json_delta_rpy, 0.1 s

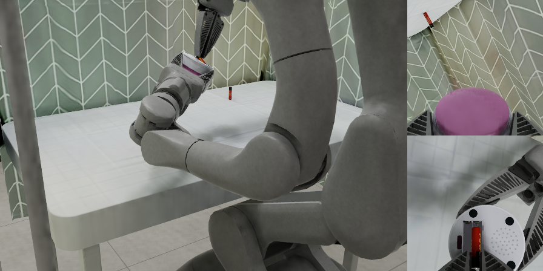R 489 18 213, -10 44 -89, -16 88 45, 8. L 467 50 183, 68 -73 13, 61 65 46, 80. Camera -476 648 427, 78 -52 -36, -55 -83 1

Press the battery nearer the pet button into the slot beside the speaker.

{"right": {"position": {"x": -0.8, "y": 1.1, "z": -1.4}, "rotation": {"roll": 0.0, "pitch": 0.4, "yaw": 0.1}, "grip": 0.00}, "left": {"grip": 0.33}}
